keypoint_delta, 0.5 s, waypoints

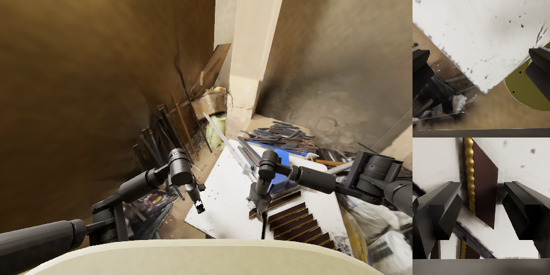R 259 729 336, 11 99 6, -47 0 88, 39. L -35 646 337, 16 98 7, 40 0 -92, 78. Base. Camera 840, 0 60 80, 100 -1 0

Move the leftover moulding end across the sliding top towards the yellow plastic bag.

R500504502491499514509501478 L500500500 B500500500
